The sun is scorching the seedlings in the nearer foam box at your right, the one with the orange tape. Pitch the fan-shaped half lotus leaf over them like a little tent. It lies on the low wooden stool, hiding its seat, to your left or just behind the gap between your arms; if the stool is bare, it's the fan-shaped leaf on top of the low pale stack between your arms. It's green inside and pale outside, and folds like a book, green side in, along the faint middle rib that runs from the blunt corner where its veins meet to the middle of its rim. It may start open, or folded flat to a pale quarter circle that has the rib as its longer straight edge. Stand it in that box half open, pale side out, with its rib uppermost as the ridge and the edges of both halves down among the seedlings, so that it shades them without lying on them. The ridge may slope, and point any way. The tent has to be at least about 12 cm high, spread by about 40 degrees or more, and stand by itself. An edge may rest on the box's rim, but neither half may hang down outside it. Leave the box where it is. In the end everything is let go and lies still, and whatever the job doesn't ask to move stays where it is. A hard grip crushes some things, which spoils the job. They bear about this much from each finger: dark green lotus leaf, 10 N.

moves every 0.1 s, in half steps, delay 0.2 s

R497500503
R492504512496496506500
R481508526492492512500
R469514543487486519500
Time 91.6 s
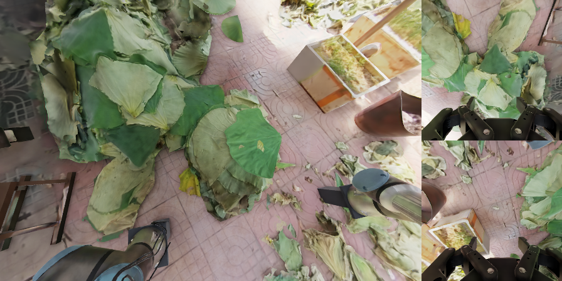C573 R715559313492589545401499485088 L416556267493587549401499488087

R453522561482480528500
R438530580477474535500
R421542596471468542500
R403552609465466549500
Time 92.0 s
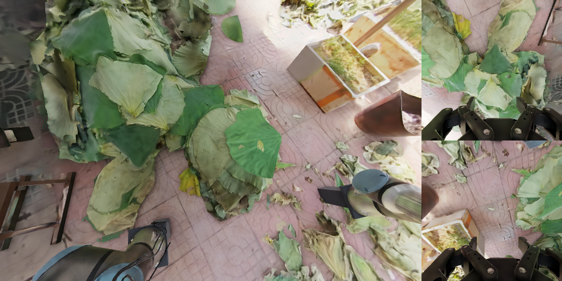C573 R711561319481590539403489480088 L416556267493587549401499488087

R384566620461462553500
R366578628454462557500
R348594632448462559500
R330612634444464561500
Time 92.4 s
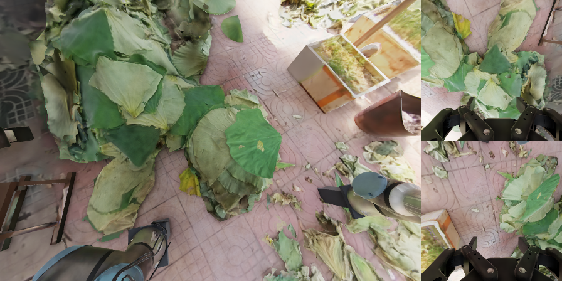C573 R700568332458588522411465469088 L416556267493587549401499488087

R314630630440466561500
R352606599453474546500
R340620592450476545500
R327636584445478543500
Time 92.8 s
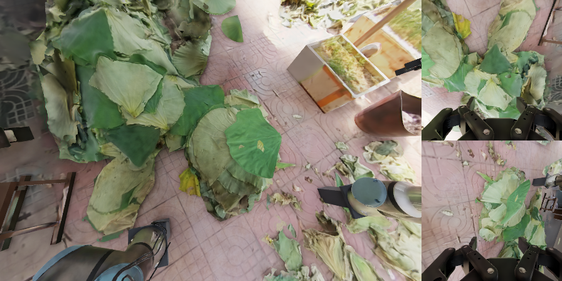C573 R682579346438579498426441468088 L416556267493587549401499488087

R304662582440478546500
R341634561450484534500
R328652551447486533500
R318668540444488531500
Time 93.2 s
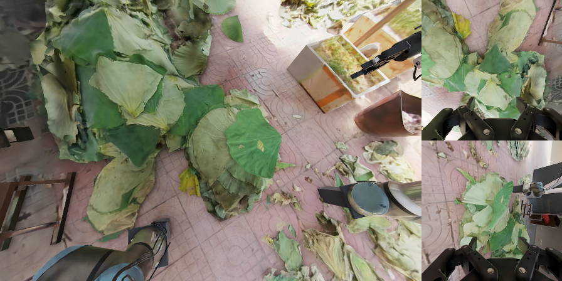C573 R662594356426563475442422477088 L416556267493587549401499488087

R354636528455490523500
R341656519451490523500
R333672507450492521500
R321692495445492519500
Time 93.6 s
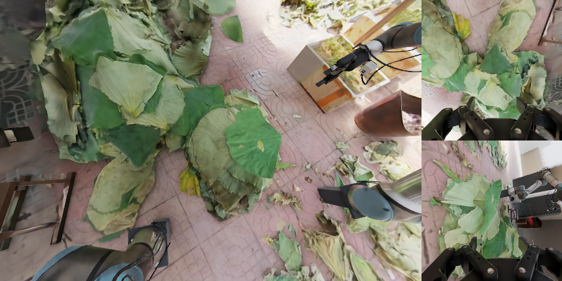C573 R640614362421544458454411494088 L416556267493587549401499488087

R357654491456494514500
R359658481457496511500
R368656473458496509500
R371658465460496508500
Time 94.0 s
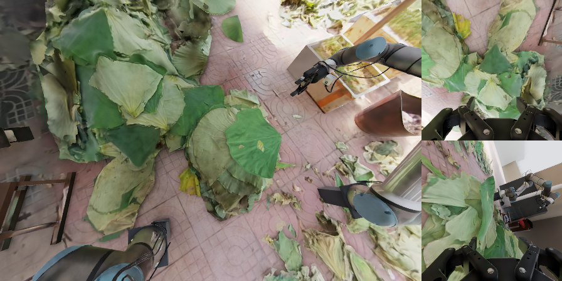C573 R623632362419530449460409509088 L416556267493587549401499488087

R380650461463498506500
R401630462469498504500
R426598468477498502500
R452564478485498500500
